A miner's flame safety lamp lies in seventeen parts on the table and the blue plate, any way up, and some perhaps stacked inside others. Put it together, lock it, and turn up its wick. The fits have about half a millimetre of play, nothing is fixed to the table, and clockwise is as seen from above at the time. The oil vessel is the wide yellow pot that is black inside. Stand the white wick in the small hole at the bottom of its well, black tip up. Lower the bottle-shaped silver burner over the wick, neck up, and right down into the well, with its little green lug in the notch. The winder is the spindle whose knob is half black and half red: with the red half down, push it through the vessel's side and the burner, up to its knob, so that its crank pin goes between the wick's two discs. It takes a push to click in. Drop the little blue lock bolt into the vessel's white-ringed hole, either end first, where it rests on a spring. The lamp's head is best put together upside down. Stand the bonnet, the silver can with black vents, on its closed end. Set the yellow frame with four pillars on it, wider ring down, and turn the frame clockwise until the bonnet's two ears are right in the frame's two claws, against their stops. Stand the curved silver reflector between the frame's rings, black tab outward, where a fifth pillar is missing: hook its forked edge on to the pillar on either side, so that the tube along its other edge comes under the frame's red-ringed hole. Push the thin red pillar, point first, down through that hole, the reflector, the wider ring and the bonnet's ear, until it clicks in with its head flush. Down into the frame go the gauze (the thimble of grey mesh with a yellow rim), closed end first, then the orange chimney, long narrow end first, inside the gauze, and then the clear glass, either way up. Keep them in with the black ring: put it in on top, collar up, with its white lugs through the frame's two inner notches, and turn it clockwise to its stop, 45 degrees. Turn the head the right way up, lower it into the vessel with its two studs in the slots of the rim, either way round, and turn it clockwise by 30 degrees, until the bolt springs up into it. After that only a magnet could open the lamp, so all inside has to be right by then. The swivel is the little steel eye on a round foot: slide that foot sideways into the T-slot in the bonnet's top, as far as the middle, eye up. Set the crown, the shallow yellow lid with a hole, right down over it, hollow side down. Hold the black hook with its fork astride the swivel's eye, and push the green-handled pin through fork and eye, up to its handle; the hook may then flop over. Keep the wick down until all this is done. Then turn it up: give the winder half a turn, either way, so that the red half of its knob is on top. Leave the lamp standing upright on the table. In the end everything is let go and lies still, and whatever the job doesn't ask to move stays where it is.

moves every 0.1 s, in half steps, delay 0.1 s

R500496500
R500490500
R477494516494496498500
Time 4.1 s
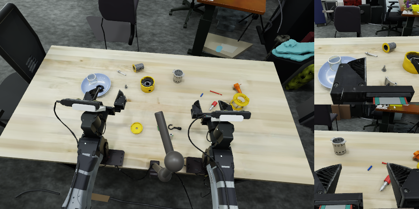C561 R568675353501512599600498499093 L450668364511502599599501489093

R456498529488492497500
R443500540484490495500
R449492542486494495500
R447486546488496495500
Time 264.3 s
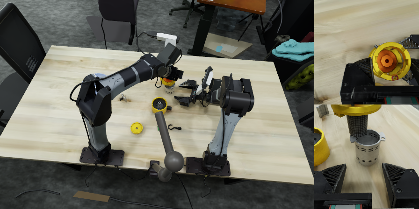C561 R536706389411525538539497592074 L522672393523577560595496468072

R495534486475504516500 L514478523515478491490
R492530495481504511500 L511472519514484493490
R486526503487502509500 L509470517514490493490
R482526505488502507500 L507466518512494493490
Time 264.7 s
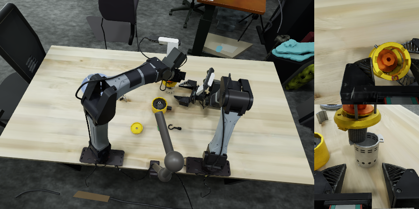C561 R536705390411520540541499591074 L523675393518576563597496476072

R482532503486502505500 L505462518512496493490
R480532501488502505500 L505464516512496493490
R476534504488500503500 L505464516512496493490
R476536504488502503500 L505466514510496493490
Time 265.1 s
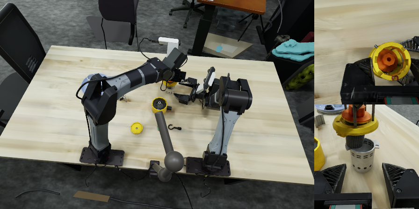C561 R535703392411516542542495591074 L524674394518575564597496477072

R478536504488502501500 L503470510508498495490
R482538503486502501500 L503472508506498496490
R486540499484502501500 L503472508506498496490
R488540499486502501500 L502476506506500496490
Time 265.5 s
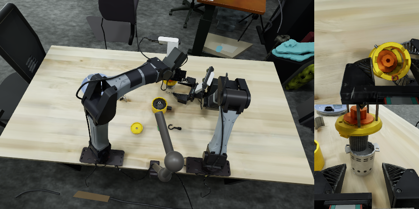C561 R534703392411516543542494590074 L524673395518573566598495479072

R488538499486500501500 L502484502
R488540497486500501500 L502488500
R490530499490500501500 L500490498
R496516502 L500490498
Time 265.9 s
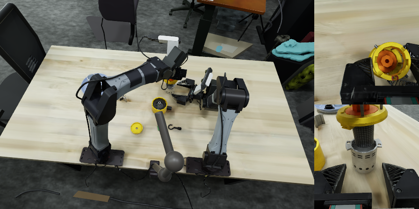C561 R532706392411517542542499591074 L524672396518572567598495479072

R498504504 L500490498
R500498504 L500490498
R500496504 L500492498
R500496504 L500492498
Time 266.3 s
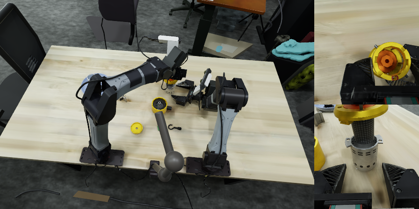C561 R532708392411518542543501590074 L524672396519572567598494479072

L500494498
hold
L500504498
L500504500
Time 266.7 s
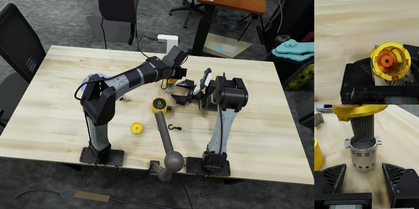C561 R532708392411518542543500590074 L524670396519571567597494479072

L500504498
L500504500
L500504500
L500504500
L500504498
L500504500
L500504500
L500504500
L500504500
L500504500
R501492510504500500500 L500504500
R501484520508500499500 L500504500
R488488523506500500500 L500504500
R473496518
